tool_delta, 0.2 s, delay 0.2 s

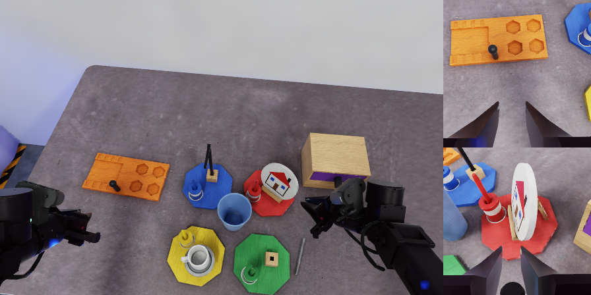R 205 673 239, -61 61 50, 75 24 62, 18. L -299 584 182, 15 82 56, 97 0 -26, 25. Camera 782, -1 86 51, 100 1 0

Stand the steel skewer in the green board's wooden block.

R437456487462467551499 L500500500500500500501
